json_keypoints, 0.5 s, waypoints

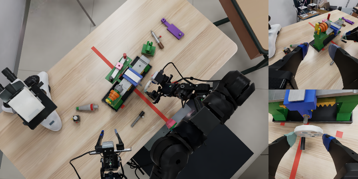R 255 -40 72, 67 31 -67, 24 -95 -21, 58. L 215 238 218, 75 -61 -26, -63 -78 0, 44. Camera 67 239 1402, 17 -16 -97, -69 -72 0
{"right": {"points": [174.1, -77.4, 152.8, 245.4, -2.8, 80.2, 263.9, -76.5, 64.1]}, "left": {"points": [125.1, 310.9, 248.9, 195.5, 213.2, 218.3, 235.5, 263.1, 218.2]}}

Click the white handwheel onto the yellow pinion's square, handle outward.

{"right": {"points": [173.3, -65.5, 140.6, 253.9, 4.1, 76.0, 265.4, -58.5, 57.0]}, "left": {"points": [124.3, 310.1, 248.3, 194.8, 212.5, 218.1, 234.8, 262.5, 217.7]}}
